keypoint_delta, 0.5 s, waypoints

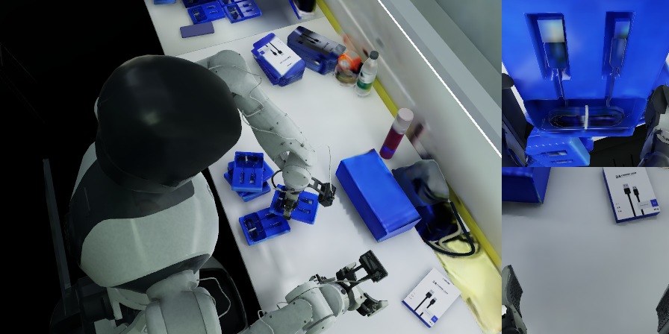R 311 1129 315, 73 57 39, 48 -2 -88, 120. L 136 1277 621, 0 100 1, -30 1 -95, 103. Camera 1348, 0 86 51, 100 0 0

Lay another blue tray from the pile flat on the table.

L587537413574501512426501487
